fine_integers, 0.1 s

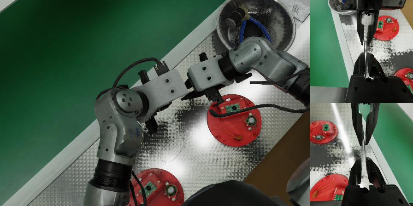R 258 -186 79, 32 68 -66, 94 -33 12, 10. L 269 -145 97, -11 -63 -77, -94 32 -12, 6. Camera 126 24 729, 23 -22 -95, -68 -73 0
25826,-18622,7908,-20403,-15352,-10287,1041,26906,-14465,9732,14529,-21322,6583,637

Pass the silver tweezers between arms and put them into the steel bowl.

25858,-18647,7910,-20401,-15346,-10301,0,26909,-14446,9635,14543,-21306,6592,2906
